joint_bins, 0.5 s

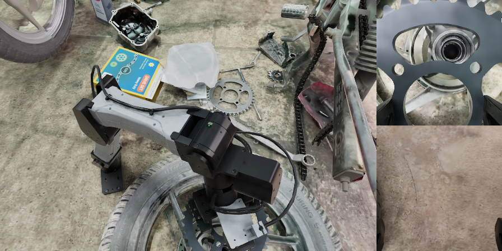R joints -14 76 99 -83 -6 -11, 273 -449 309, 49 -2 -87, -3 -100 1, 98. L joints -43 110 121 -83 12 37, 283 93 238, 8 -36 -93, -99 -15 -2, 79. Camera 184 6 779, 12 53 -84, 97 -24 -1

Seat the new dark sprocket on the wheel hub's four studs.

128 128 128 128 128 128 255 123 135 135 126 129 132 98
